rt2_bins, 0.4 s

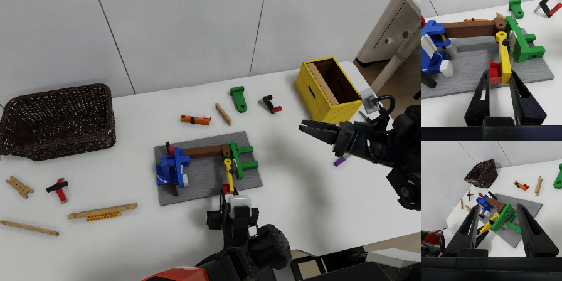R 296 -221 216, 64 75 -13, 56 -58 -60, 49. L 241 -43 66, 95 -10 -29, -13 -99 -9, 23. Camera 43 44 671, 49 -11 -86, -22 -98 0

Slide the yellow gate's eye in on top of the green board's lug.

0 128 128 128 128 128 128 115 132 127 128 128 128 128 222
